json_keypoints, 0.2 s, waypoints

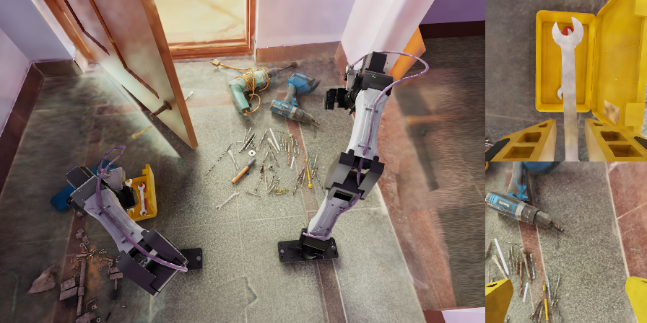R 420 -385 262, 48 -6 -87, -15 -99 -1, 94. L 179 352 148, 32 -1 -95, 22 -97 8, 23. Camera -142 -7 964, 47 -3 -88, -8 -100 -1
{"right": {"points": [362.4, -377.3, 366.8, 428.6, -328.0, 262.7, 412.0, -441.1, 261.3]}, "left": {"points": [140.1, 352.4, 261.4, 183.5, 330.8, 149.6, 173.9, 372.4, 146.0]}}

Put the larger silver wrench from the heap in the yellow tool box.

{"right": {"points": [362.3, -377.0, 366.8, 428.7, -327.8, 262.7, 412.0, -440.9, 261.4]}, "left": {"points": [146.6, 364.2, 248.2, 195.7, 348.9, 139.4, 192.3, 368.5, 136.9]}}
